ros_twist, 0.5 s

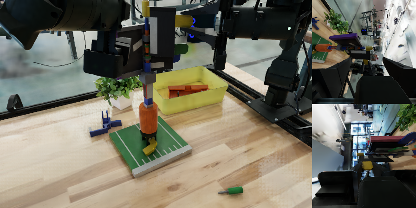R -3 -91 338, 57 82 -1, -2 1 -100, 23. L -24 32 370, 69 -67 -27, 15 -23 96, 76. Camera -391 168 452, 75 -37 -55, -45 -89 0

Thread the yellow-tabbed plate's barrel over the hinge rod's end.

right_twist: {linear: {x: -0.001, y: -0.002, z: -0.020}, angular: {x: 0.00, y: 0.04, z: 0.01}}
right_gripper: {position: 0.000}
left_twist: {linear: {x: 0.000, y: 0.000, z: 0.000}, angular: {x: 0.00, y: 0.00, z: 0.00}}
left_gripper: {position: 0.077}
